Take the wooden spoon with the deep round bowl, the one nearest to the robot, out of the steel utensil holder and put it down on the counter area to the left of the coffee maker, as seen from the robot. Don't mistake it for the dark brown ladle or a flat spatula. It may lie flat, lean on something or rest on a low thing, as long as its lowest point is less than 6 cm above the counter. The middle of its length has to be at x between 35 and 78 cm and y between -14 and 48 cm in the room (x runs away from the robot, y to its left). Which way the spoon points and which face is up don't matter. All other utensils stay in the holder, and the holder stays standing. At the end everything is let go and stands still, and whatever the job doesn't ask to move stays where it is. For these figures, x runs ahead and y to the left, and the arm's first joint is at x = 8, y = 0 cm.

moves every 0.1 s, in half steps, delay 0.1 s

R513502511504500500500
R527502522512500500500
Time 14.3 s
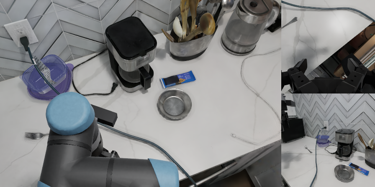C563 R470683294498600499594501465085

R557506546522500499500
R583510563532500500500
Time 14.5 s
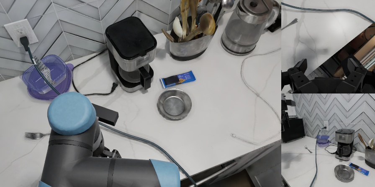C563 R472683295499600502594502465085

R616514587544500500493
R642516607553500499493
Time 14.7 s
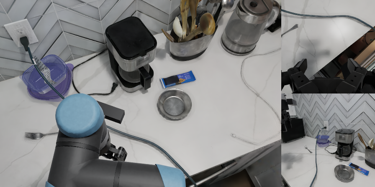C563 R476683299499600508594504465085

R660518622561500497490
R672518631565502497490
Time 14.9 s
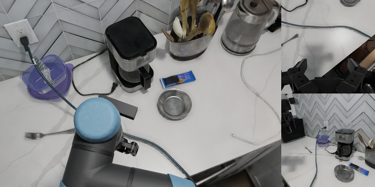C563 R484684306498598518594508466082

R678520634568502497493
R684518636570502496494
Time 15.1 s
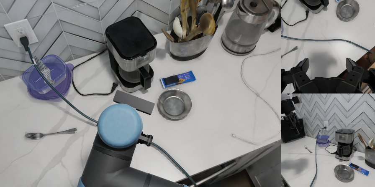C563 R494685314499595532594512467076

R684520636570500496493
R685520637570500496493
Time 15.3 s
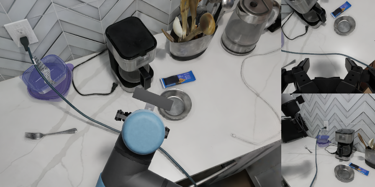C563 R505685323500589545593516469073

R678522641570500496493
R674524646571500498494
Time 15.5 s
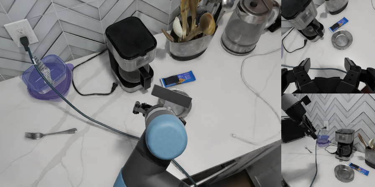C563 R516686331500581558594520471070

R662528653571500498494
R651530662571500498494
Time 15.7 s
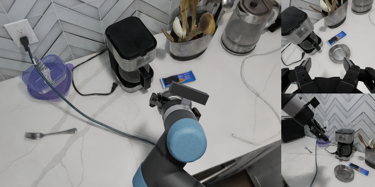C563 R527687341501572570594524474066

R632536670571500498500
R617540680571500498500
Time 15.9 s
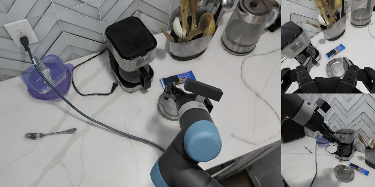C563 R536688351501560580594527478064

R590542677566500498500
R569544673562500499500
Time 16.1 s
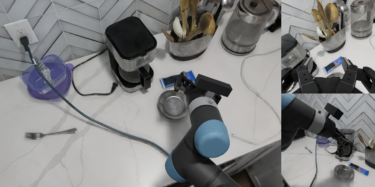C563 R544690362502548588594529482062

R544542655553500499500
R527540637544500500500
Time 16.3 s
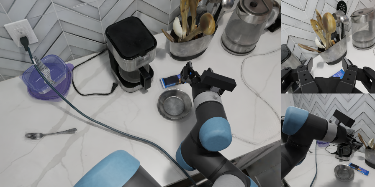C563 R548691370503538592594530485062

R514534608533498501500
R506528582524498502500
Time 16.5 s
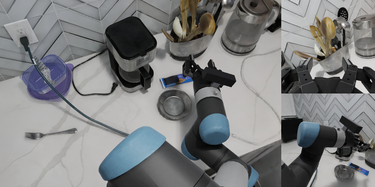C563 R551694381503526597594532489062

R501520553514500501500
R500514532510500501500
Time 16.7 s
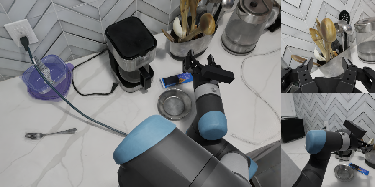C563 R552695387502520598594532491062

R498510517
R498508508
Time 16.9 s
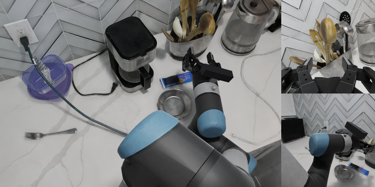C563 R552696389502518598594532492062

R498506504
R498506501
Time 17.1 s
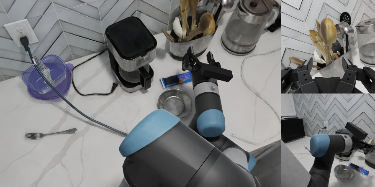C563 R552696389502517599594533492062

R498504501
hold
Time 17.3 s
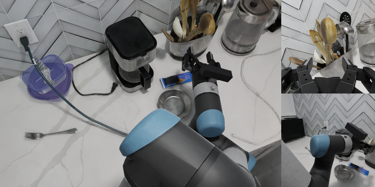C563 R552696390502517599594533492062

hold
hold
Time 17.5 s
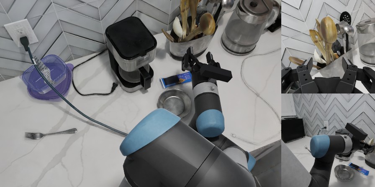C563 R552697390502517599594533492062

hold
R501508513
R500514528
R499526558499500498493
R497536583498500497493
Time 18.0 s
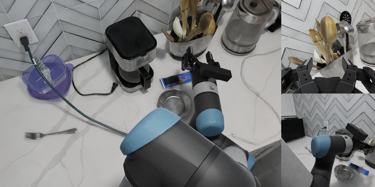C563 R552697391502517599594533492062

R496542600500498496488
R496544609500498496488
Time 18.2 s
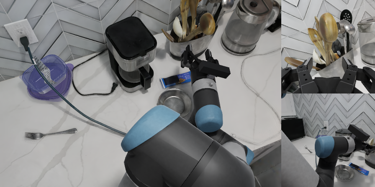C563 R552699396502517598594532492059

R497540606500498496491
R497534602501500497491
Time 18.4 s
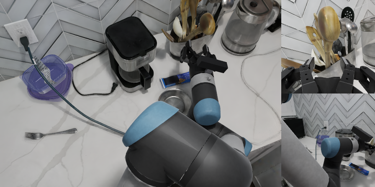C563 R551702402502517598595532492053

R499528589499500498493
R499522577499500498493
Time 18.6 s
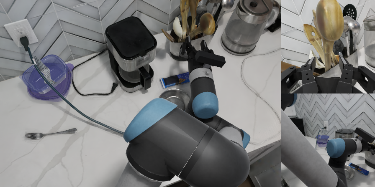C563 R551704407502517598595531493050

R499516561500500500495
R501512548
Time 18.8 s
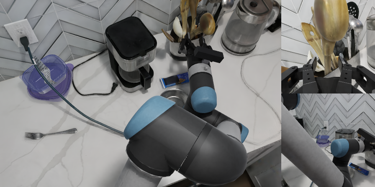C563 R551705413502517598595531493045

R500506532500500500460
R502504520500500500460
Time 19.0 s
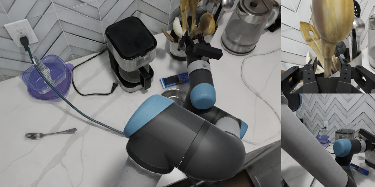C563 R551706416502517598595531493043

R502500511500500500460
R502498503500500500460
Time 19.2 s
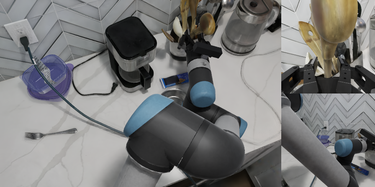C563 R551706417502517598595531493042

R501498502500500500471
R500500500500500500484
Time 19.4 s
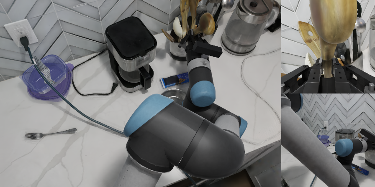C563 R551706418502517598595531493016

R500500500500500500484
R500500500500500500484
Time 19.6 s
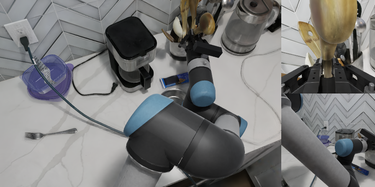C563 R551706418502517598595531493016

R504484495
R508470490
R518442480
R525416471
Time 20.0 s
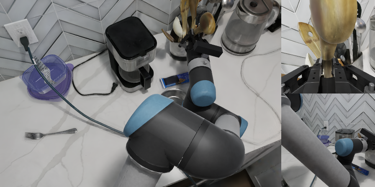C563 R552705418502517598595531493016

R534386459497508502490
R541362451496514505490
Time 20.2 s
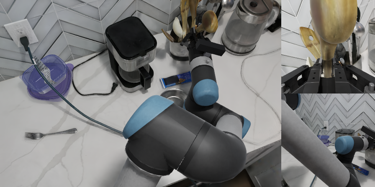C563 R553703417502517598595531493016

R547342442492528510490
R551330437489540513490
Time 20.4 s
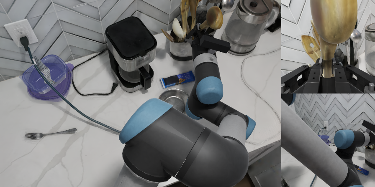C563 R555696415503518598595531491016

R551334437486548515490
R551340437485552518490
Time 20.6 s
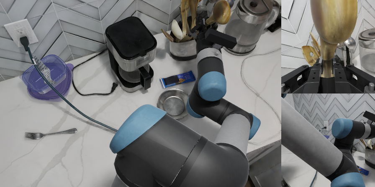C563 R558686412509520598593533485016

R544360444486548515490
R536378451488544514490
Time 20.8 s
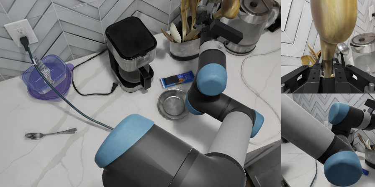C563 R562674407521524595589536471016

R528404460490534511490
R520424470493526509490
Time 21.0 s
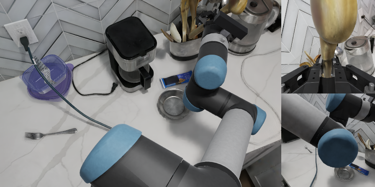C563 R564668405527527592585538464016

R513446479496518505490
R506464487499510503490
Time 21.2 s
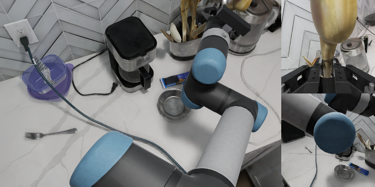C563 R566663403533530590582539457016

R502476492501506502490
R501484495
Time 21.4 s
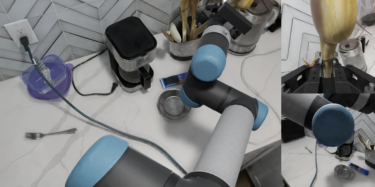C563 R566661402535531588580539454016

R500488496
R498488497
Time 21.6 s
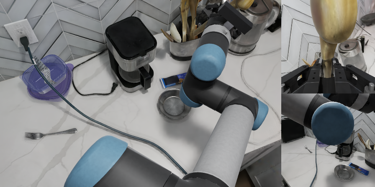C563 R566660402536531588579539453016

R499490498
R499492498
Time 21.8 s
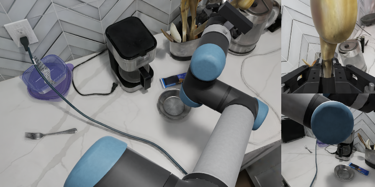C563 R567660401536531588579540453016

hold
hold
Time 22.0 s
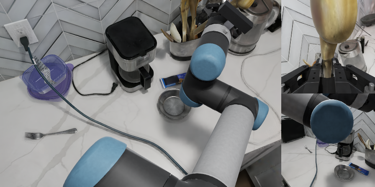C563 R566659401536531588579540453016

hold
hold
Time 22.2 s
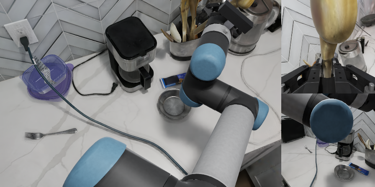C563 R566658401536531588579540453016

hold
R489504490492500502490
R478504478487502505490
R453504456475504512490
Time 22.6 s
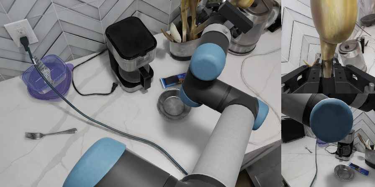C563 R566658401536531588579540453016

R431508434463506517490
R404510408450508525490
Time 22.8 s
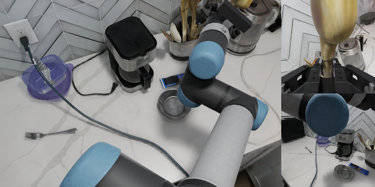C563 R564658399536536586578539451016

R384512385441508530490
R368518369433508532490
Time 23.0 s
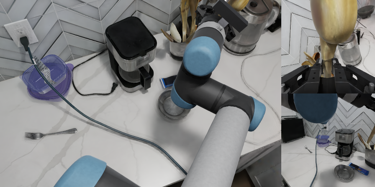C563 R559658394536545582575538446016

R356522357428508535490
R347530349426508536490
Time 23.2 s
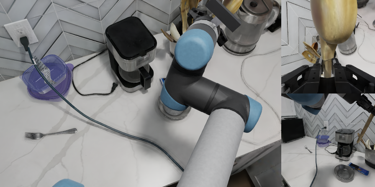C563 R551659387533558574572535440016

R340538346424508537490
R335544344427506538490
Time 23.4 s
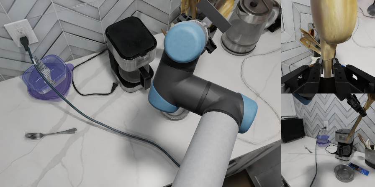C563 R545660381531568567569532435016

R332550344429504537490
R331560346432502535490
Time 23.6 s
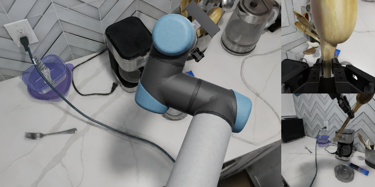C563 R532663370524582552565526429016

R331568351435500536490
R334578356439496534490
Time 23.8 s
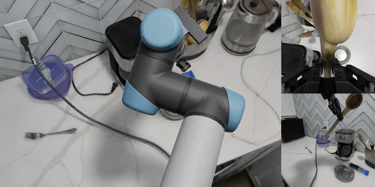C563 R522666361518590539563520425016

R335586360443496533490
R336598367448492533490
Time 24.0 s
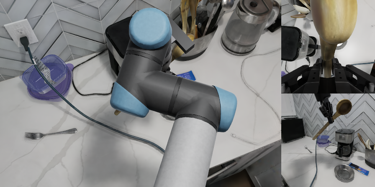C563 R512671352511596527562515423016

R338608370449492532490
R340618373454490532490
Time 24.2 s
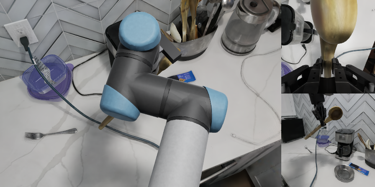C563 R502676344504599517562511422016

R342626377457488530490
R342632381460488530490
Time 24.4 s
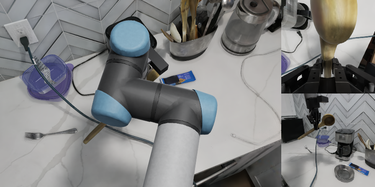C563 R493683337497600507563507423016

R343634383462488529490
R343636383463488528490
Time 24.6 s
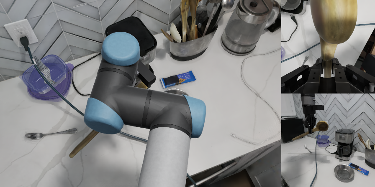C563 R486688332492600501564506424016

R345638382463488528490
R351642388465488527490
